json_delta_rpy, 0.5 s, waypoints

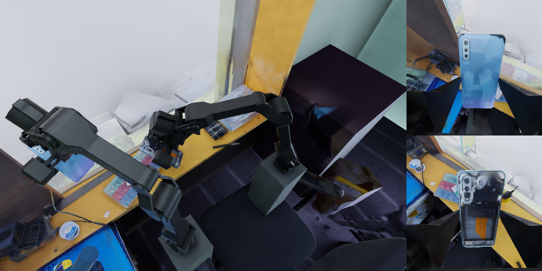R 279 152 156, 39 37 -84, 65 -76 -3, 71. L 316 413 332, 50 22 -84, 41 -91 0, 72. Camera -184 313 903, 46 -35 -82, -60 -80 0

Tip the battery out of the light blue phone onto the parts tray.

{"right": {"position": {"x": 10.0, "y": -94.7, "z": -47.3}, "rotation": {"roll": -16.3, "pitch": 17.2, "yaw": -24.5}, "grip": 0.70}, "left": {"position": {"x": 0.0, "y": -0.1, "z": 0.2}, "grip": 0.80}}
